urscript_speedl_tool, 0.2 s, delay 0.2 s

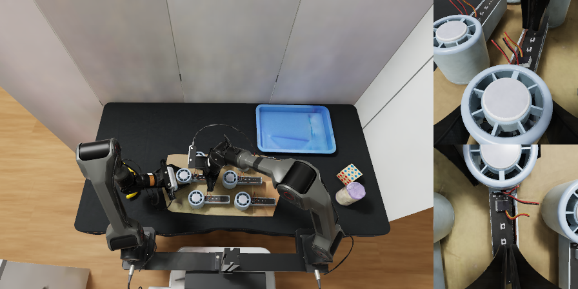R -40 951 360, -25 97 3, 4 -2 100, 0. L -129 984 362, 80 52 28, 31 5 -95, 59. Camera 1013, 0 89 46, 100 0 0

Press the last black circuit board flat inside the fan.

speedl(in_tool([-0.002, 0.000, 0.008, 0.00, 0.00, 0.00]), a=5) # right
rq_move(255) # right
speedl(in_tool([0.000, 0.000, 0.000, 0.00, 0.00, 0.00]), a=5) # left
rq_move(210) # left
